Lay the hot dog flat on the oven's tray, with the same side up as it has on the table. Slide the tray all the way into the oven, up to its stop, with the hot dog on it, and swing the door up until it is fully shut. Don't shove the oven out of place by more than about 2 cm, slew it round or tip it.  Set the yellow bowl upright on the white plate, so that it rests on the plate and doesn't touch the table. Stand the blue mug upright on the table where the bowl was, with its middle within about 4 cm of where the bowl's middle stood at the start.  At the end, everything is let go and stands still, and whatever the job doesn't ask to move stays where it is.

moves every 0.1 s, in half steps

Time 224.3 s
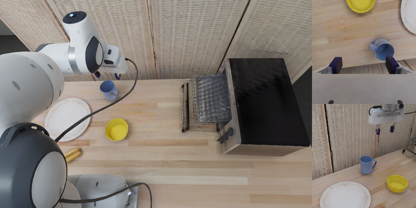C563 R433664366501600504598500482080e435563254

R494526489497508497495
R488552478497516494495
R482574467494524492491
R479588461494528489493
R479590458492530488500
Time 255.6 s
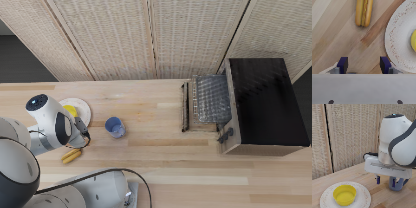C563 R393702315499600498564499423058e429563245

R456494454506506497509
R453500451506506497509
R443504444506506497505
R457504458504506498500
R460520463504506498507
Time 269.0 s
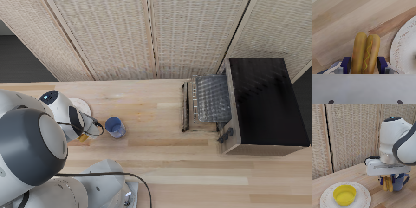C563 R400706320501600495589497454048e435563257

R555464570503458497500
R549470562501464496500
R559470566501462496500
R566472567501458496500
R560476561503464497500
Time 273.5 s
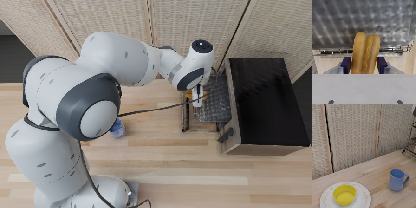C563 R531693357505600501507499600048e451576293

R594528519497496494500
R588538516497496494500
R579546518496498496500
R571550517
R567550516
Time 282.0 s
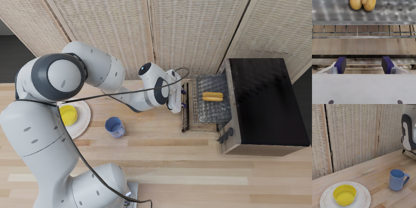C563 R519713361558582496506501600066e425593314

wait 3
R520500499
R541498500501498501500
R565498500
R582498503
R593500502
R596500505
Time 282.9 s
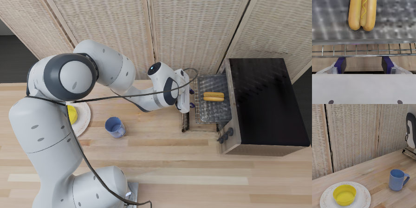C563 R529712360558581496507500600066e431593315

R578502504
R581502504
R585502505
R572504507
R582502505
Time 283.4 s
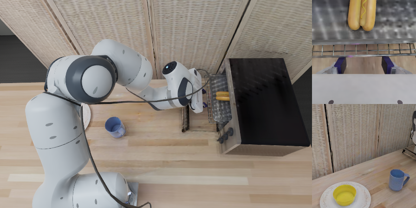C563 R545710359558582497507499600066e443594315

R585502505
R574504506
R572504504
R564504505
R550506505
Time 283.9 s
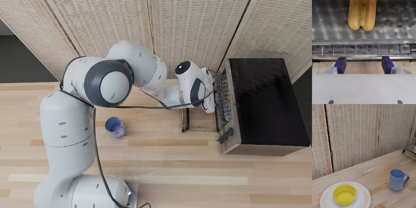C563 R558709359558582498506499600066e453596315

R544506505
R538506506
R530506506
R528508505
R526508505
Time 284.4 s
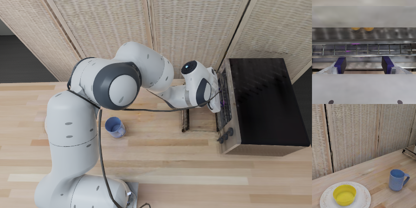C563 R563709359558581498506498600066e457597314

R524508503
R528506502
R533504500
R538502500
R537500499
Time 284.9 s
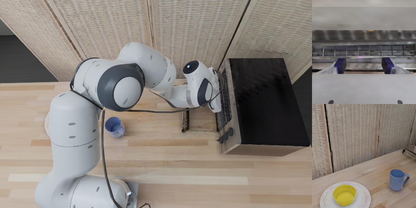C563 R564710360557582498506499600066e459598314

R535498497
R535496497
R534496496
R532496497
R532494497
R532494497
R532494497
R532494497
R504494498
R473492500499500499500
R473492500
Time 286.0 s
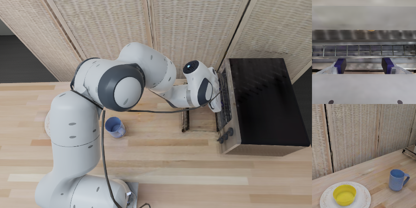C563 R564710360557582498505499600066e458598314

R448494506506514500500
R425500507516528504500
R420504507523540505500
R424504506526546508500
R432504503526548508500
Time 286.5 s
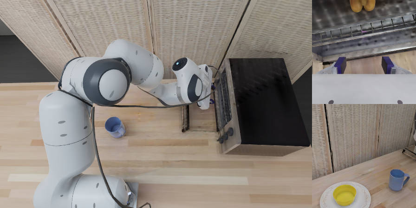C563 R554710364558581498522487597066e450597316

R441502499526550508500
R443502499527550509505
R445502501527550509505
R445504501527550509500
R443504502527550509500
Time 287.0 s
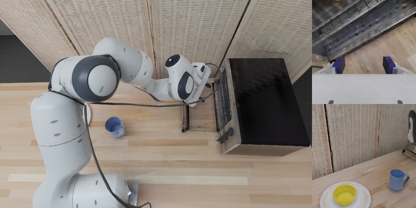C563 R545710367556583496549470582070e443597317

R443504502527550509500
R443504502527550509500
R443504502527550509505
R443504502527550509505
R445506504529550507500
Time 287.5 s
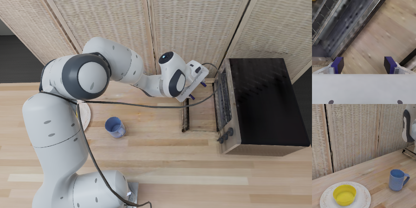C563 R537710371553584496570458557075e437596317

R445506504529550507500
R446508502527548509500
R449510502527548509500
R452514502526548508500
R452516502526548508500
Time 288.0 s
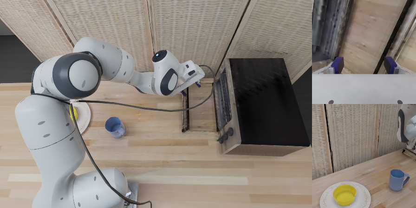C563 R528711374551586498584451525075e431596317

R455522502523546508505
R458528502523544508505
R472548501517536505500
R483568498514530505500
R494576495507520504500
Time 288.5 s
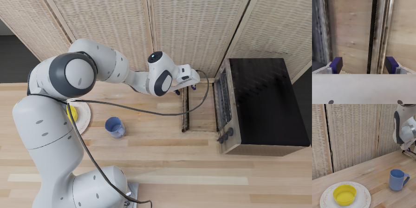C563 R522716375548588498588452499079e428598319

R504578498506510503500
R509558503503506503500
R510548504
R509542505
R505540507
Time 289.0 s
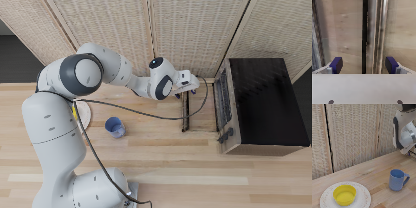C563 R523724374548587497587452497079e430604322

R503540506
R500536506
R500532506
R499530504
R499528504
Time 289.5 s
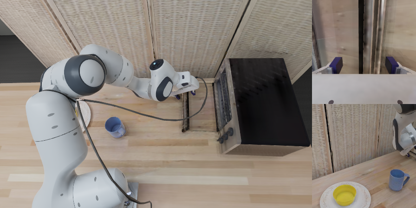C563 R523727375548587497587452497079e431606323

R499528501
R499528501
R499528501
R499528501
R500528503
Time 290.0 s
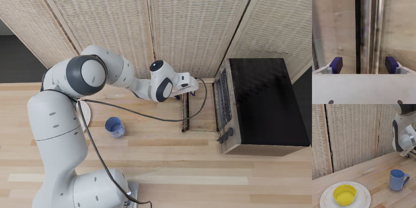C563 R523729375548587497587452497079e431607324

R500528503
R500526503
R499522501
R499520501
R499518501
R499518501
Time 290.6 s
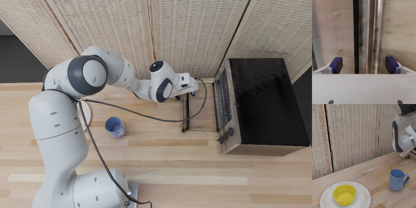C563 R523730375548587497587452496079e431608324

R499518501
R500518500
R500518500
R499518499
R497518497
R497518497
R500510497
R503502497
R510502495
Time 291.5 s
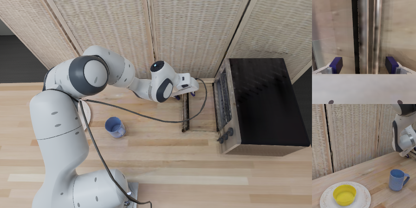C563 R523730375548588498588452494079e432608324

R517502497
R520502496
R521502498
R518502498
R517504499
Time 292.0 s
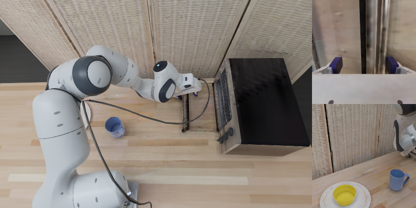C563 R526730375547588498588453493079e434608325

R518504501
R520502499
R520500499
R518500498
R518500498
R518500498
R518500498
R518500498
R518500498
R518500498
R518494498
R518488498
R518476498499496499500
R518466498498496496500
R515452498497498492500
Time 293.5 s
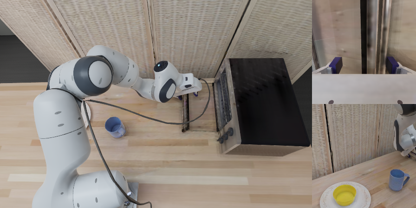C563 R526730375547588498588453494080e434608324

R515438498497498489500
R515426498498498485500
R515420495498498482500
R518412495498500479500
R521408492498500476500
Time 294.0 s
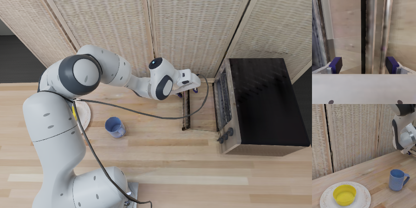C563 R526722376554584498584446496081e426607323

R528400490498500473500
R534396490497502470500
R543392488497502468500
R550390487496502466500
R562392483493502469500
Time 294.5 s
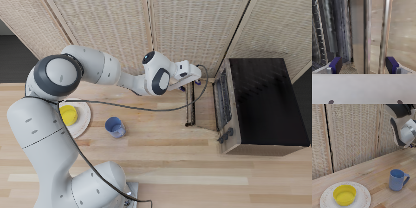C563 R529705376567574499574433496081e417606321

R571394482493502472500
R581400480493504478500
R586406481494504480500
R589416484494502486500
R590426488495502490500
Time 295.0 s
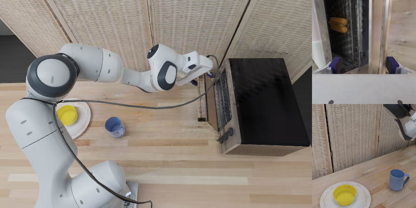C563 R543689374576565498565424495081e417605321

R590438491494500495500
R588446494494498497500
R575458496494498500500
R565464498494498503500
R550474502494496503500
